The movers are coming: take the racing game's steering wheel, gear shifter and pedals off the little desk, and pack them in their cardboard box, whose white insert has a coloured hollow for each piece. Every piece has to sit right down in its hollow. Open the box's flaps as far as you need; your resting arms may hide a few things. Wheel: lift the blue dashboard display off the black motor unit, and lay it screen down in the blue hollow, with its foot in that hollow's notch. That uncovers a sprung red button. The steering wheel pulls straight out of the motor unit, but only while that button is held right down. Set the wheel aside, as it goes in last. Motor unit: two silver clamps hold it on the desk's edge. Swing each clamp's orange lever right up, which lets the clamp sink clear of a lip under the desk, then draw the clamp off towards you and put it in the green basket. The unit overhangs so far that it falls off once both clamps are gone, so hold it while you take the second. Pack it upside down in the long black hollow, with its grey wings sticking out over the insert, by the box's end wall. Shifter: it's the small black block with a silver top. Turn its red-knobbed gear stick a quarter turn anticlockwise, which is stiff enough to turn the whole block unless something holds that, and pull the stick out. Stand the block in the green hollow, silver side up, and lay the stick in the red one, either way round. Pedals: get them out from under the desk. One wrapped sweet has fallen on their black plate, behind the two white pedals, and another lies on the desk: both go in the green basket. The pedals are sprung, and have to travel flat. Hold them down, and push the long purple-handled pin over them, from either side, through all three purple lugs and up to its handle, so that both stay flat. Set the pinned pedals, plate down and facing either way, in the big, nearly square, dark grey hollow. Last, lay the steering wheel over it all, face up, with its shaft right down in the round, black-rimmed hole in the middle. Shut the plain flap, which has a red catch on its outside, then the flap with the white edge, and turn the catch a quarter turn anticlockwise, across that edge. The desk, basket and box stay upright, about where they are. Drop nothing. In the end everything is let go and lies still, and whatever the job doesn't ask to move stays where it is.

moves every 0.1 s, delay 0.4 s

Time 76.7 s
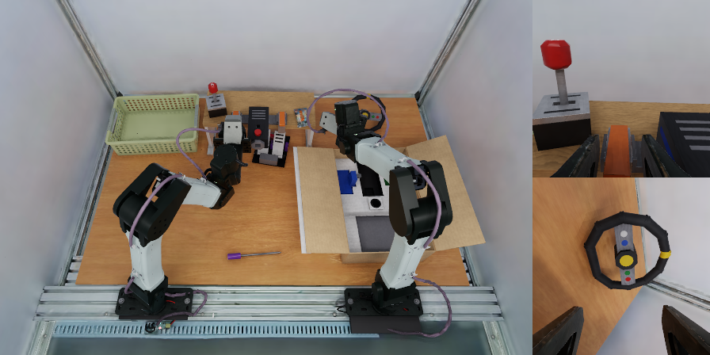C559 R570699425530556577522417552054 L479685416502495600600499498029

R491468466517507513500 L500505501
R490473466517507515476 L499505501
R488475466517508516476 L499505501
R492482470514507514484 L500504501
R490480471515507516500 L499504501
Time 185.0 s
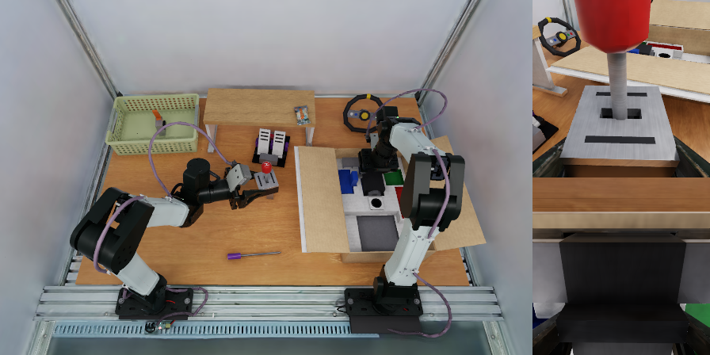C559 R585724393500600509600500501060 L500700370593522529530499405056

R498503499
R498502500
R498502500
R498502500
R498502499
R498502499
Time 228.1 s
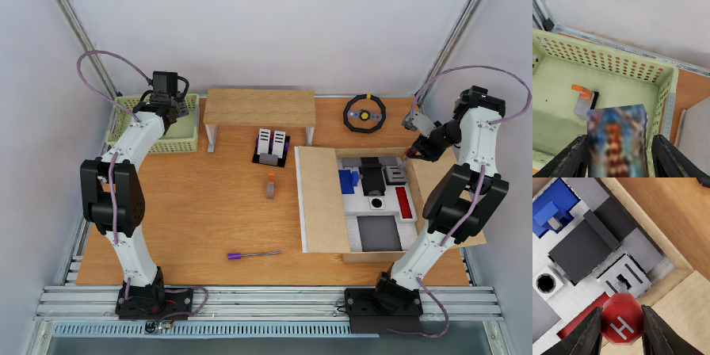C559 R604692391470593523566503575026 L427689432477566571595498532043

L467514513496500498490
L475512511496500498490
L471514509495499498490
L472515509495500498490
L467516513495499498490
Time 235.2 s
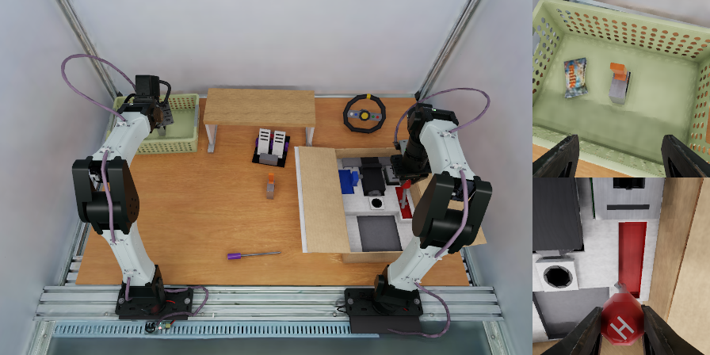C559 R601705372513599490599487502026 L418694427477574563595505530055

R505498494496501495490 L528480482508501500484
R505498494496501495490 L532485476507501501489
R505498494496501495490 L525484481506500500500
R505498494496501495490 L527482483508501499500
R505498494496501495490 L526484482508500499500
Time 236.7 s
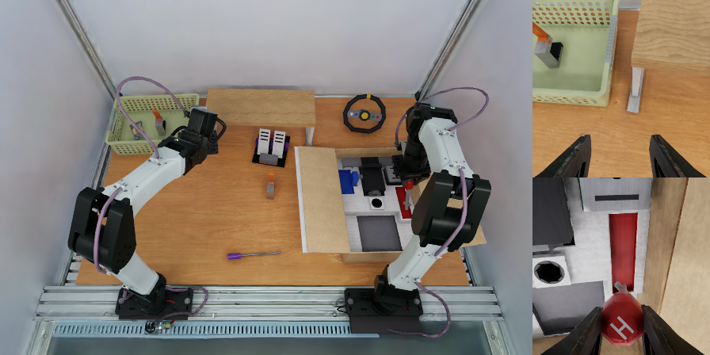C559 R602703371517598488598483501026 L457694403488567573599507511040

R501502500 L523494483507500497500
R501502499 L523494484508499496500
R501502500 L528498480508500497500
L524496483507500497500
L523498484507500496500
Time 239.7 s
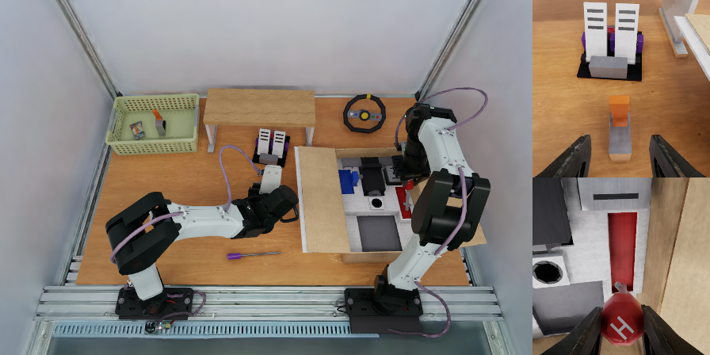C559 R602704371518598487598482501026 L505708375510552585599501488040

L497499500
L497499500
L497499499
L497499499
L498499499
L498499499
L498499500
R500506499496501499490 L499506510
R500511499492501499490 L501512518
R500512499492501499490 L502511519
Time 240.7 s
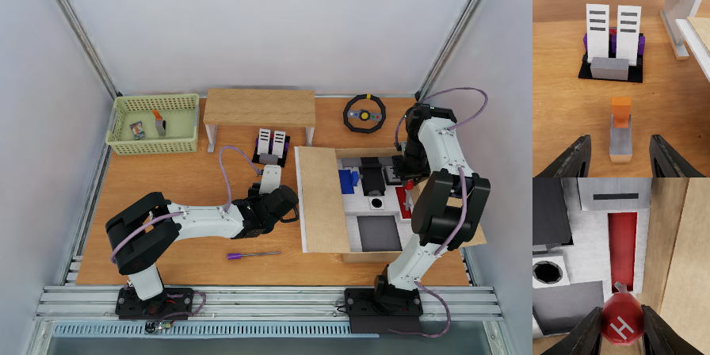C559 R602704371518598487598482501026 L505708375509552585599500489040

R500512498492501499490 L503508521
R500509497494502499490 L507500521502500498500
R500506498494502499490 L510498521502501497500
R499505499495502499490 L509498516502501497500
R499504498496501499490 L507498514
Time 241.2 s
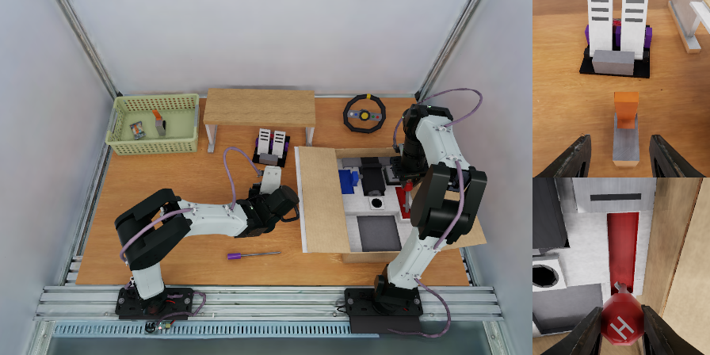C559 R603707371518596479598482503026 L503714378505553585600503491040

R499503497497501499490 L507497512
R499503497497501499490 L507498513
R499504498497501499490 L506498514
R499505498497502499490 L506498513
R499504498497502499490 L506498513
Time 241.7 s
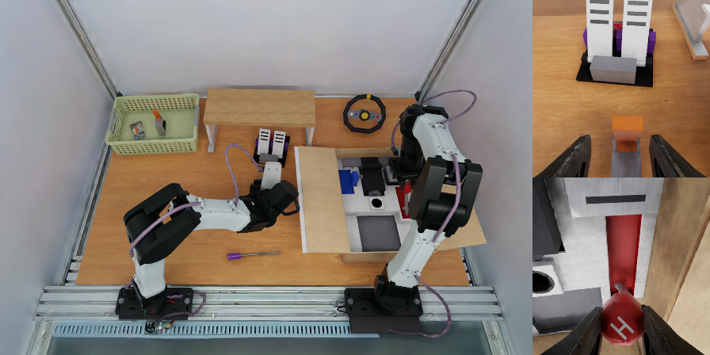C559 R603710371518595475598482503026 L505716383506552585600502492040

R499503498 L506496510
R499503498 L507495508
R499503498 L506494506
R499503498 L506493506
R499502498 L505494505
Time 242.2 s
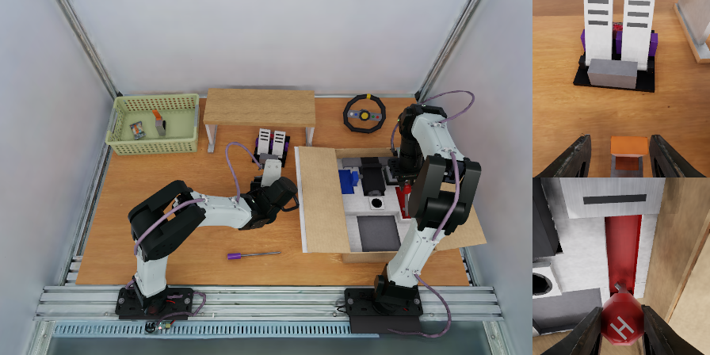C559 R603710371519594472598481502026 L505718386506552585600502492040

R499502498 L505494505
R499502498 L505495505
R499502497 L505494505
R499502498 L505495505
R499502498 L505495505
R499502498 L505494505
R499502498 L505494505
R499502498 L505494505
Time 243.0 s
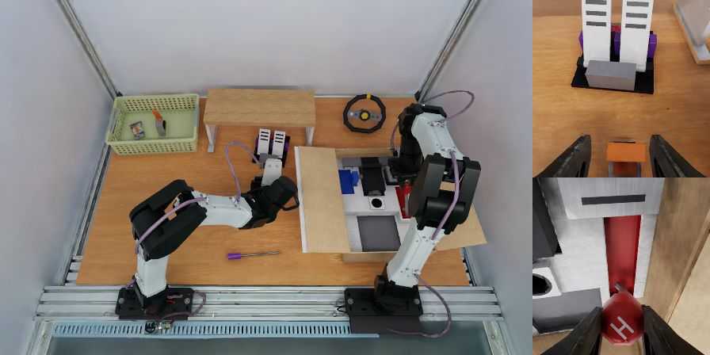C559 R604710371519594472598481502026 L505718386506551586600501492040

R498502498 L505494505
R498502498499500501509 L505495505
R499502498 L504495504
R499502498 L501498503
R498502498
R499502498
R499507502
R500511505
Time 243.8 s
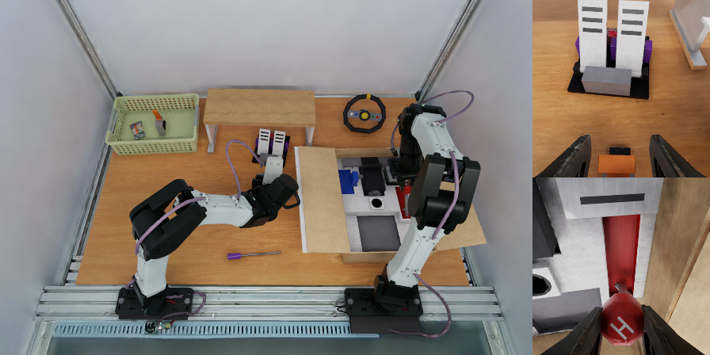C559 R604711371519594472598481502026 L506716387507551586600500491040

R501516508
R502521510
R502523510
R502523511
R501516508
R502516506
R502516505
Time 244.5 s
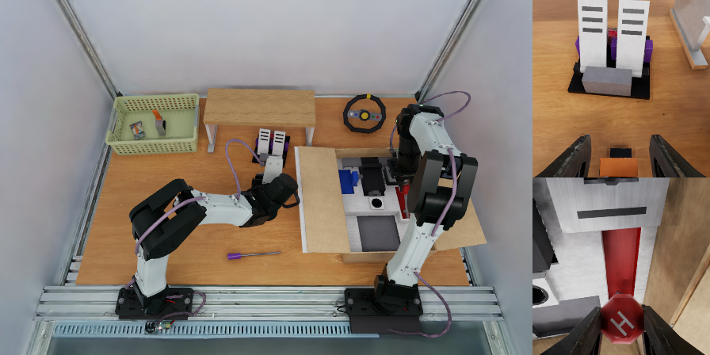C559 R604714373519593469598480503026 L506716387508551586600501491040

R502517505
R501515504
R500516503
R500516502
R501517502
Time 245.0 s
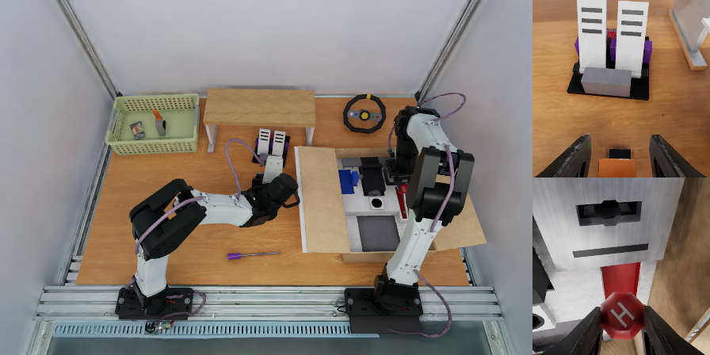C559 R605718375520593470598480503026 L506716388508551586600500491040

R501518502
R500517501
R500515500
R499512499
R499511499
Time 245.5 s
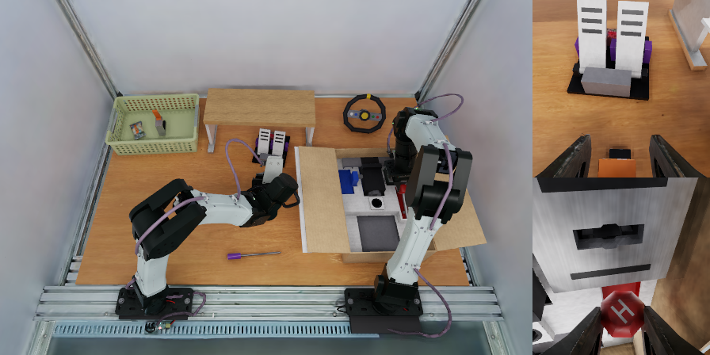C559 R605720376520593470598480503026 L506716388508551586600500491040

R499511499
R499510498
R499510498
R499509498
R499509498
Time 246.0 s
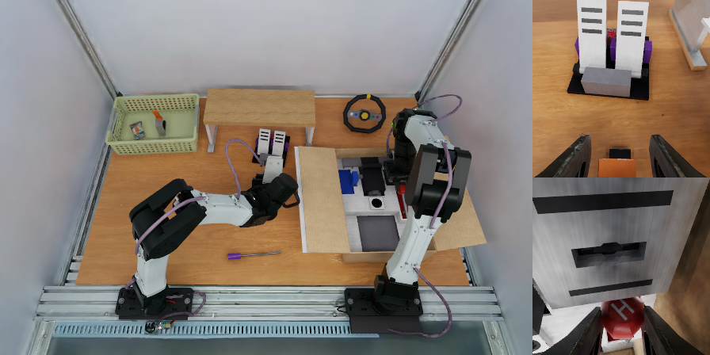C559 R605722376520593470598479503026 L506716388508551586600500491040

R499509498
R499509498
R499509498
R499508498
R499506498
R499503498
R499502498
R499502498
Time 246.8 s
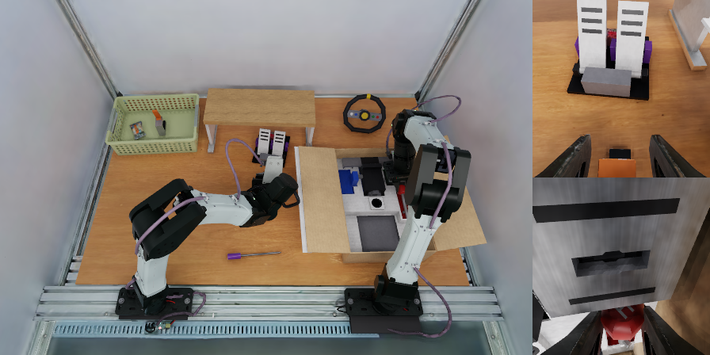C559 R605723376520593470598480504026 L506716388508551586600500491040

R499502498
R499502498
R499502498
R499502498
R499502498
R499501498
R499501498
R499501498
R499501498499501501514
R499501498499501501513
R498502498499501501510
R496503498
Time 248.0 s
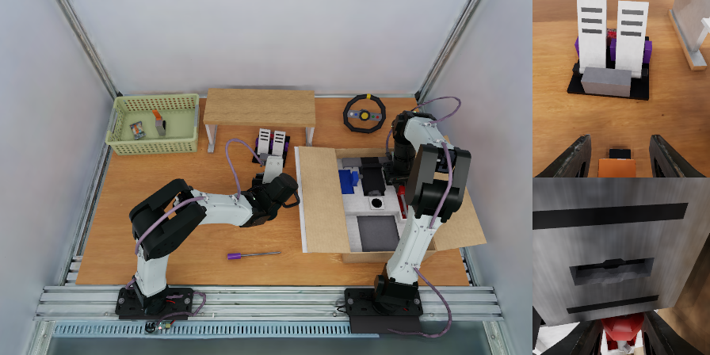C559 R605724376520593471598480503026 L506716388508551586600500491040

R494492502
R492482504
R492474506504500504500
R494466506510500505500
R497462503516499507500
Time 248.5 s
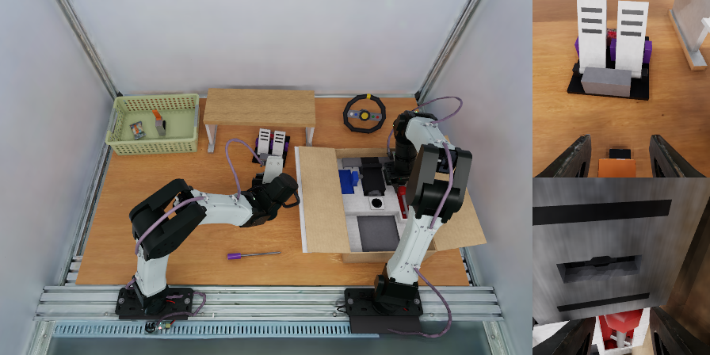C559 R606723376521593471598480503038 L506716388508551586600500491040

R498457502523498508500
R501456500527497509500
R502460503529497509500
R501464507529496509500
R499466510529495510500
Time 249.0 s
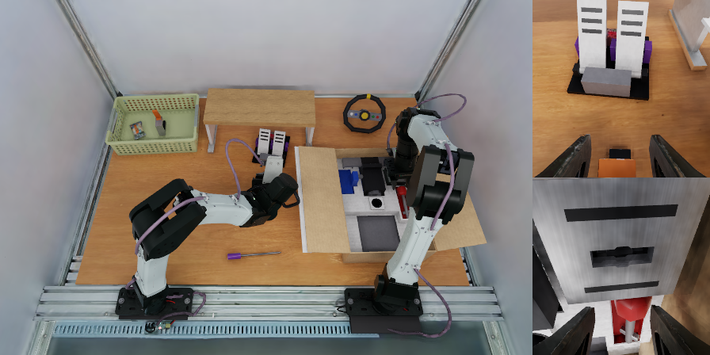C559 R604718377512597478599488501038 L506716388508551586600500491040

R498473511523495507500
R498479512516496504500
R497484512511496501500
R497488509507497500500
R498489507506498499500
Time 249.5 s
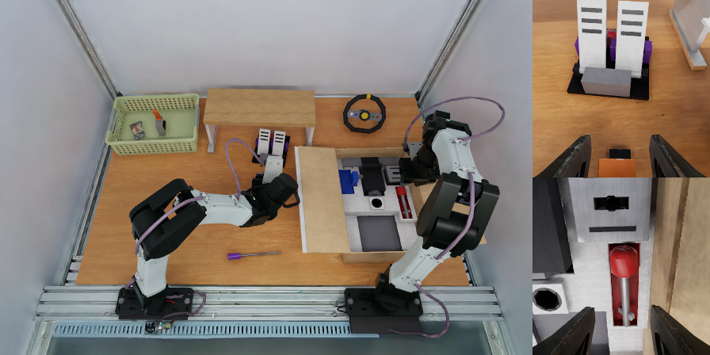C559 R606708374500600506600500499038 L506716388508551586600500491040

R499489506505498499500
R499489505505499498500
R499489505505499498500
R499489505505499498500
R500488505505499498500
